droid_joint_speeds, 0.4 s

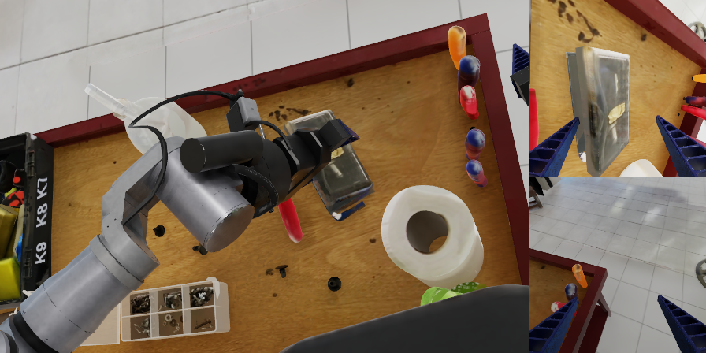R joints -10 -8 -6 -139 -14 86 -92, 439 -220 166, 81 12 -58, 15 -99 0, 103. L joints -64 60 -67 -103 69 52 14, 428 99 61, 31 -34 -89, 20 -89 41, 98. Camera 131 -71 860, 34 30 -89, -24 -89 -39

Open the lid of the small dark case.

[0.00, 0.00, 0.00, 0.00, 0.00, 0.00, 0.00, 0.00, 0.12, 0.12, 0.08, -0.04, 0.14, -0.21, 0.15, 0.48]
